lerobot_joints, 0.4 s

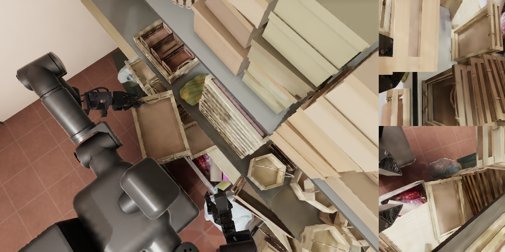R joints -61 -100 84 -155 -58 35 9, 242 -162 420, 24 54 -81, 91 -41 0, 46. L joints -1 121 -88 -124 -111 59 -1, 260 415 445, 78 -34 -52, 37 93 -6, 17. Camera 156 -89 1531, 18 22 -96, 78 -63 0
{"right_j1.pos": -61.0, "right_j2.pos": -100.1, "right_j3.pos": 84.4, "right_j4.pos": -154.9, "right_j5.pos": -58.5, "right_j6.pos": 35.4, "right_j7.pos": 9.4, "right_grip.pos": 44, "left_j1.pos": -1.1, "left_j2.pos": 121.5, "left_j3.pos": -87.6, "left_j4.pos": -124.3, "left_j5.pos": -110.9, "left_j6.pos": 58.9, "left_j7.pos": -0.8, "left_grip.pos": 16}

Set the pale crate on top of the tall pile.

{"right_j1.pos": -61.0, "right_j2.pos": -100.1, "right_j3.pos": 84.4, "right_j4.pos": -154.9, "right_j5.pos": -58.5, "right_j6.pos": 35.4, "right_j7.pos": 9.4, "right_grip.pos": 45, "left_j1.pos": -0.7, "left_j2.pos": 137.2, "left_j3.pos": -86.0, "left_j4.pos": -128.8, "left_j5.pos": -91.1, "left_j6.pos": 60.6, "left_j7.pos": 19.5, "left_grip.pos": 0}
